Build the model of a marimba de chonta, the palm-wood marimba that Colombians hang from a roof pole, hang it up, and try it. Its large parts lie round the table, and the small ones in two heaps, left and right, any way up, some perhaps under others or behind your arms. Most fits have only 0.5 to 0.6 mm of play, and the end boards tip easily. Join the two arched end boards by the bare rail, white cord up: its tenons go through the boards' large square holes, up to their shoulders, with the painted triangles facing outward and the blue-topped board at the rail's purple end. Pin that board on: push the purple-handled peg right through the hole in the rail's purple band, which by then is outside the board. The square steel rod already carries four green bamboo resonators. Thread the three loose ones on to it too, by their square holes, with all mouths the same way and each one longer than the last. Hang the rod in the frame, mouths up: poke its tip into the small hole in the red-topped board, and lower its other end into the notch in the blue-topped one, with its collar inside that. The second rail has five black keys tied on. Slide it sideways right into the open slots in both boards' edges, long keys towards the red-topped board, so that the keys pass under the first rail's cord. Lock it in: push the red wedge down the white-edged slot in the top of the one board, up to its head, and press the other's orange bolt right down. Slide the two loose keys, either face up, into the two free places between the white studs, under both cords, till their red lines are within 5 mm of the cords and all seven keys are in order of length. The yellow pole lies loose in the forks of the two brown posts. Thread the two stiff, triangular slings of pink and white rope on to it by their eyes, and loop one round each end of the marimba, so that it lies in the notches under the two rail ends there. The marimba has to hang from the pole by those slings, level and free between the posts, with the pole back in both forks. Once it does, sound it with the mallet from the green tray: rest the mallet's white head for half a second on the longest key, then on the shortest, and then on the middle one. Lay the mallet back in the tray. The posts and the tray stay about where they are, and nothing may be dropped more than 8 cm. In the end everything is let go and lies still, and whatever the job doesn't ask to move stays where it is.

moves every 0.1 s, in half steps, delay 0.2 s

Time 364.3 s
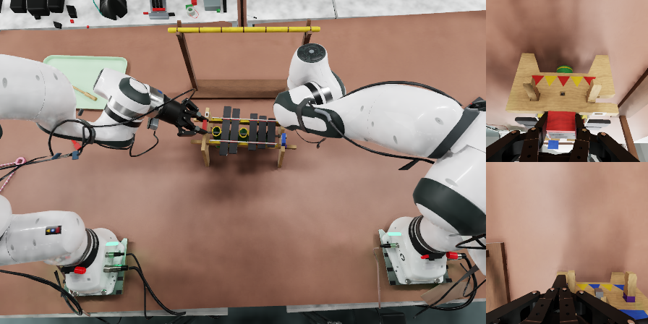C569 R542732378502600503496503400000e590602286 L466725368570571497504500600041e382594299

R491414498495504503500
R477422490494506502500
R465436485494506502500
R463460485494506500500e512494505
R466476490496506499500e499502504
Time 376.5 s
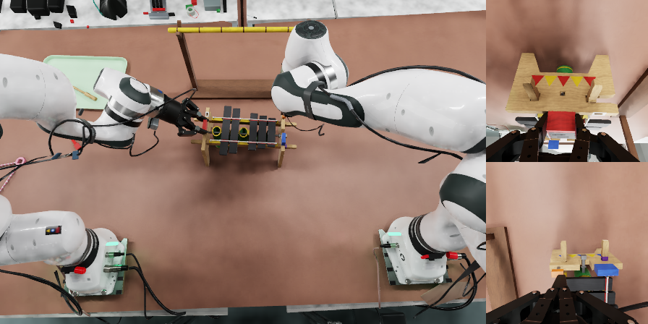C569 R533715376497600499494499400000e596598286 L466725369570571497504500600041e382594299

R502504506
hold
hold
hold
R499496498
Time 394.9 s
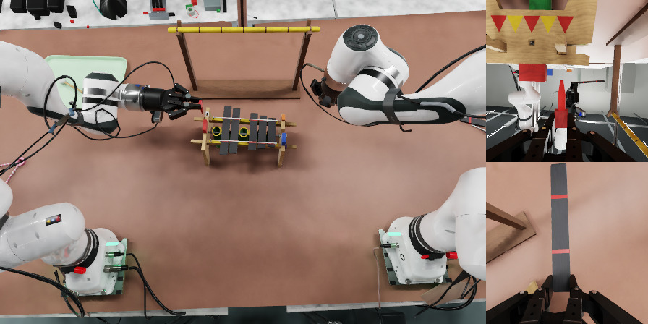C569 R561711381506598517588503452027e629589292 L465707381600504493507503600019e364608322

R370496434502496491490 L504504522506496492490
R376496424502496493490 L503490520507498494490
R379494419502496493490 L503482518509498495490
R380494416502496493490 L502482516509498495490
R378494417504496493490 L504482514507498496490
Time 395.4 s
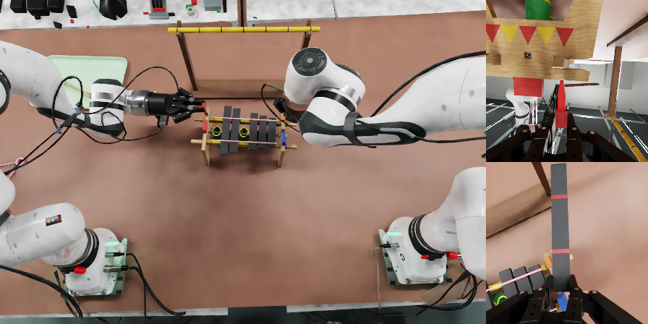C569 R533712365505598518592502460027e616591290 L465711381600501494506504600019e363613327

R376496418504496493490 L503484512505498497490
R374498418504496493490e425528491 L504486507
R376502416505496495490e423532492 L503488503
R378504417505496495490 L502492499
R386510417505494495490 L499494498
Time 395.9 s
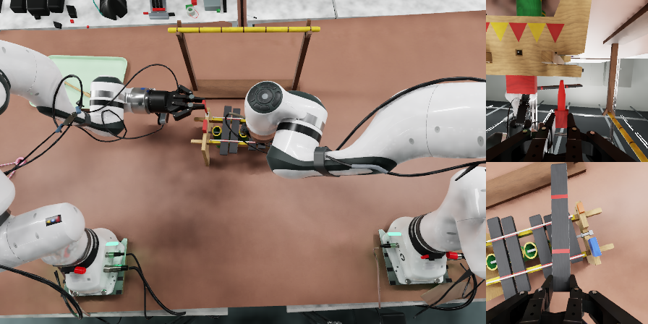C569 R508712343504598519595502469027e605594286 L466710383600500495505501600019e363613327

R390514414505494495490 L498496499
R396520406505492495490 L498498499
R402524400505490495490
R414528403505490495490
R424528411505492495490
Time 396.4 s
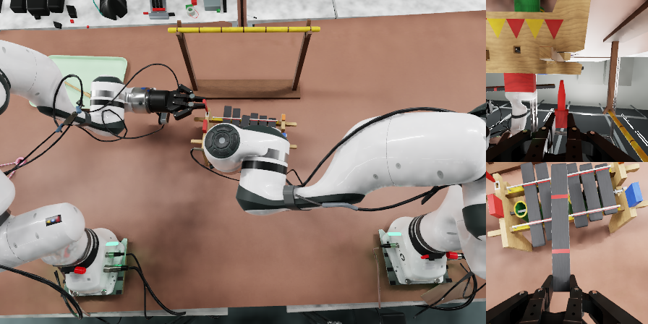C569 R485716320501598520598503481027e592601282 L466709383600499494506501600019e363613327

R436524424507494496490
R443520435507496496490
R451516451507498496490
R457514464507498496490
R469516492507500496490
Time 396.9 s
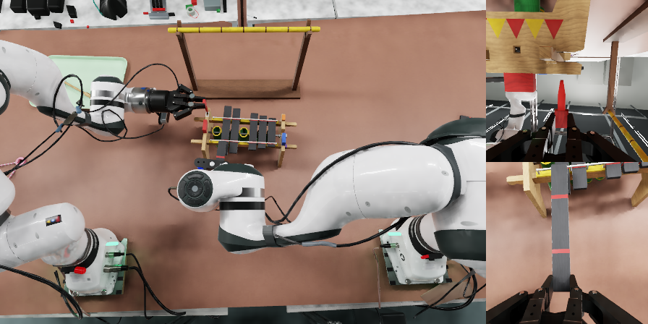C569 R474722302500598520600502490027e584607278 L466709384600499495505501600019e363613327

R478522516507502496490
R490524540507504496490
R496524553508506498490
R495514549506504498490
R494502541506504500490
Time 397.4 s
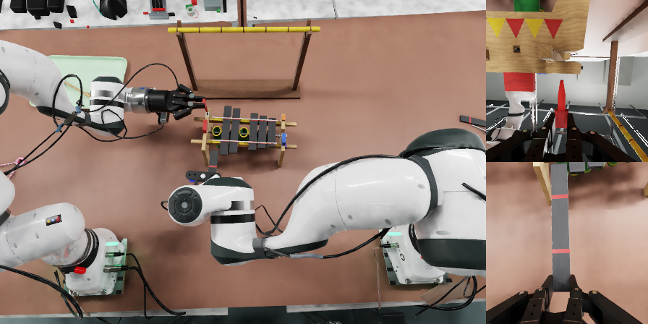C569 R470728300501598520600501492027e579611277 L466709384600499495505501600019e362613327

R494494531506502500490
R492490525506502500490
R494490522506502500490
R494490522506502500490
R496492522
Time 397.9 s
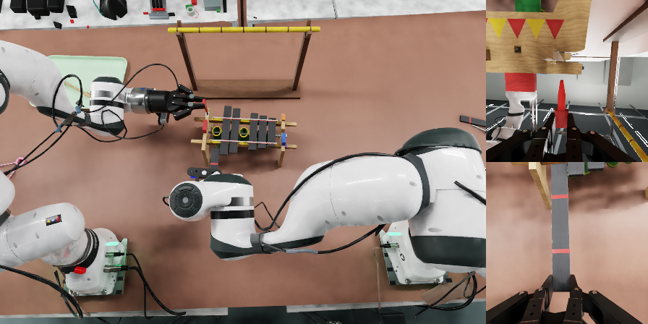C569 R470729302500598521600501491027e578612278 L466709383600499495505501600019e362613327

R499496519
R501498512
R502500508
R503500503
hold
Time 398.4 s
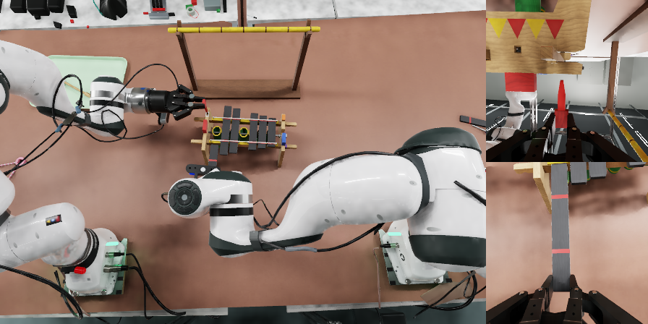C569 R469728305500597522600502491027e578612278 L466709383600499495505501600019e362613327

hold
hold
hold
hold
hold
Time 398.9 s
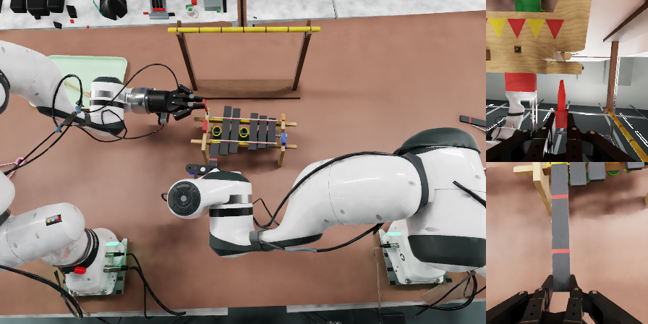C569 R470728306501597523600502491027e578612278 L466709383600499495505501600019e362613327

hold
L501504498501500502490
L503510497501500504490
L503510497
L503508497
L504508499
L504508499
L504508499
L502508499
L502508499
L502506499
L502504499
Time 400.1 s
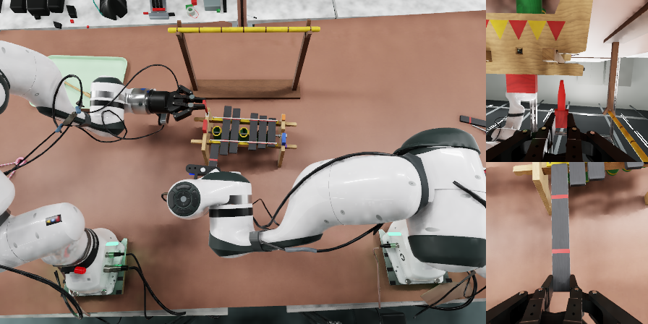C569 R470728305501597523600502490027e578612278 L466710383600500495505501600019e362613327

hold
hold
hold
hold
hold
hold
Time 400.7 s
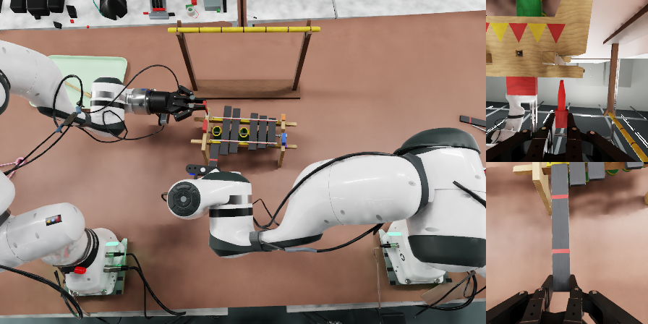C569 R470728305501597523600502490027e578612278 L466710383600501495505500600019e363613327

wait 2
L501504502
L501508502
L500510500
L501512502
L501514502
L501516502
L501516502
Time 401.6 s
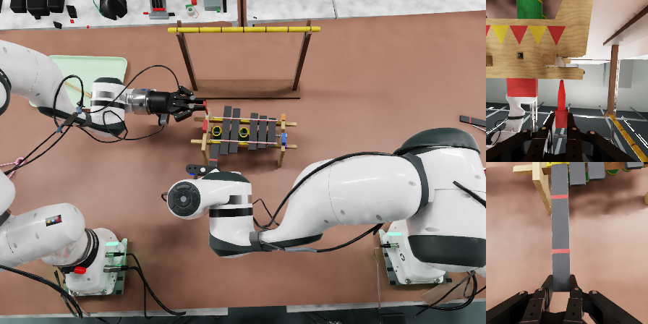C569 R470728305501597523600502490027e578612278 L466711383600502495505500600019e363613327

L502518501
L502520501
L502522501
L502520501
L505518503
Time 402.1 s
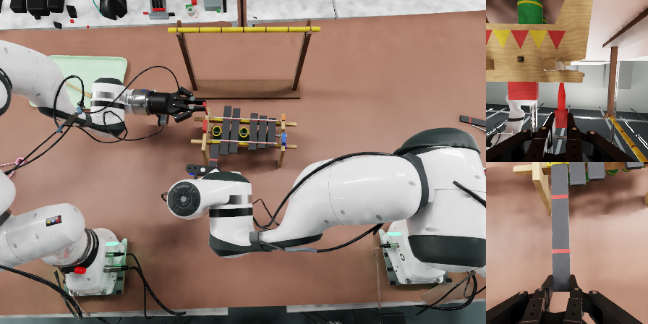C569 R470728305501597523600502490027e578612278 L466712383600503495505500600019e363613327

L505516503
L505514503
L503514503
L503514503
L503512505
L504508507
L502504506
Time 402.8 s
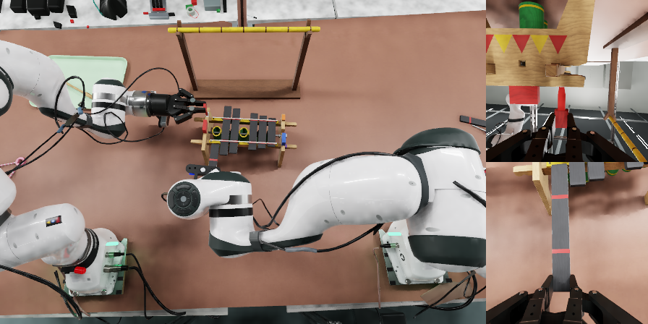C569 R470728305501597523600502490027e578612278 L466714382600502495505500600019e363614328

L502498506
L501496504
L499496502
L501496502
L500496500
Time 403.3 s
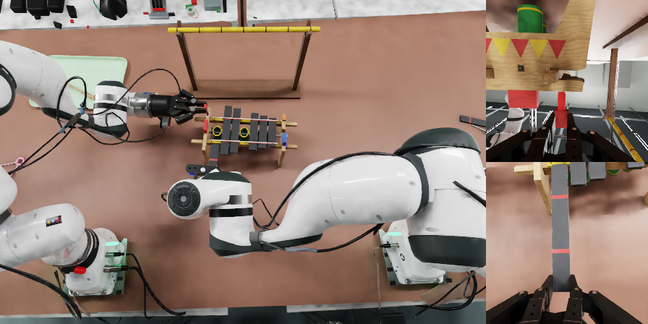C569 R470728305501597523600502490027e578612278 L466715383600501495505501600019e363616329

L499496498
L499496498
L499496496
L499498496
L500498494
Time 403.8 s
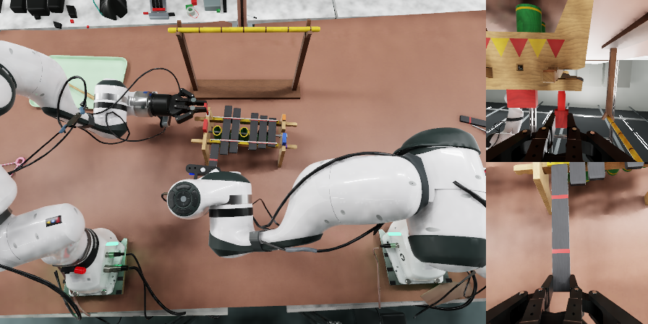C569 R470728305501597523600502490027e578612278 L466715384600501495505500600019e363616329

L500498494
L498498494
L498498494
L499500496
L499498496
L499508498499500502490
L499518498
L499528498
L500536500
L501534502
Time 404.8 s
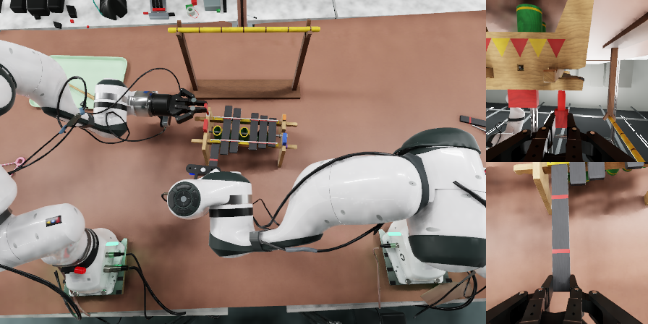C569 R470728305501597523600501490027e578612278 L467715383600501494506500600019e363616329

L501540502
L501546502
L501550502
L499556504
L501562504
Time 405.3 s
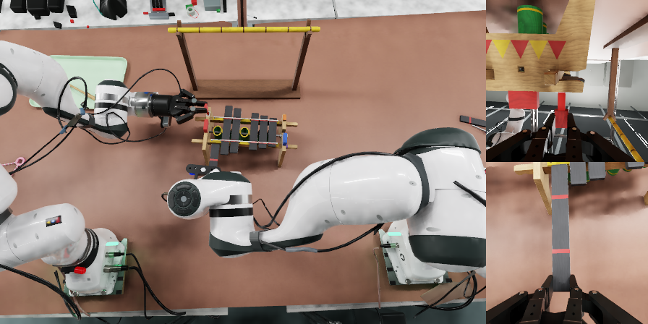C569 R470728305501597523600501490027e578612278 L467715383600500494506501600019e362617330

L501568504502498506490
L501570504502498508490
L501570504503498510490
L499570504501498510490
L499570504501498510490
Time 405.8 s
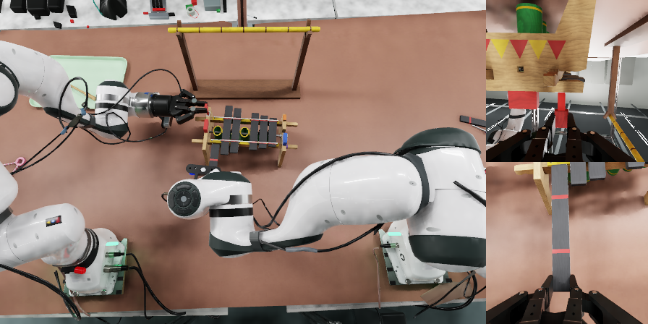C569 R470728305501597523600501490027e578612278 L467715383600497494506501600020e362618331

L499570504501498512490
L499570504501498512490
L499570504501498512490
L499570504501498512490
L499570504501498512490
L499568504501498512490
L499568504501498512490
L499568504501498512490
L499568504501498512490
L499568502501498512490
L499568502501496512490
L499566502501498512490
L499566502501498512490
L501564502503498512490
L503548503502498508490
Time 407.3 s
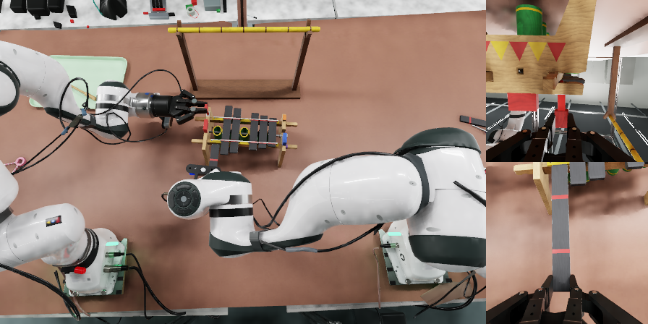C569 R470728305501597523600501490027e578612278 L466718383600499494506501600019e362619332

L503528505
L502514506
L498514507
L498514507
L498514507
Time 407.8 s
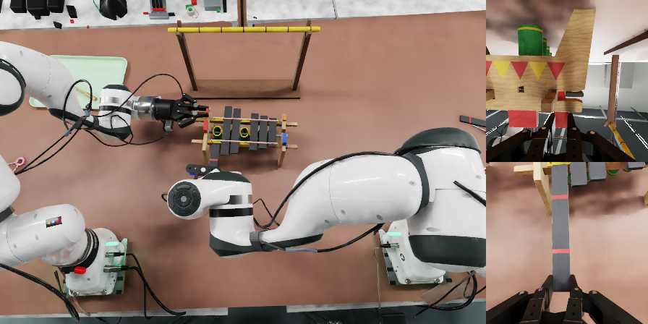C569 R470728305501597523600501490027e578612278 L467722383600500494506500600020e362621334

L498514507
L498514507
L498514507
L498514507
L496514507
L495514505
L495508503501498502490
L494502502500500500490
L494502502
L494502502
L494502502
L494502502
L496502501
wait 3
R502502506
R504502514501498502490
R505502519503496503490
R508502523503494503490
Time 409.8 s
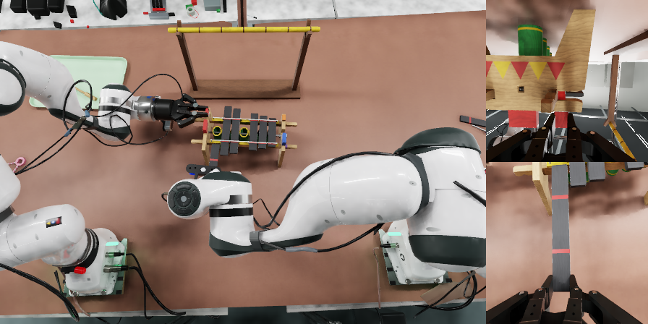C569 R470728306501597523600502490027e578612278 L467722383600500494506500600019e362621334

R509500516
R507498511
R505500505
R503504503
R501506504
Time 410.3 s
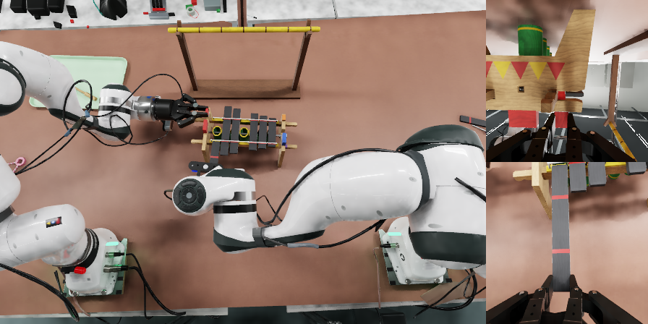C569 R470729308499597524600503491027e578611279 L467722383600500493507500600019e362621334

R501508504
R501508504
R501506504
R500506508
R502504514
R501502518
R502500522
R501500520
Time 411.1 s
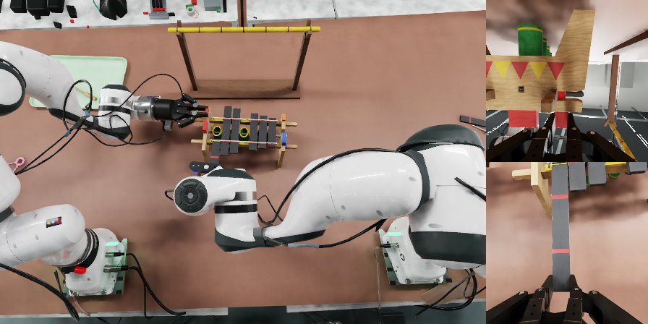C569 R470730308498597524600504491027e579611279 L467722383600500493507500600019e362621334

R503502518
R504502514
R503502510
R502502508
R502502508
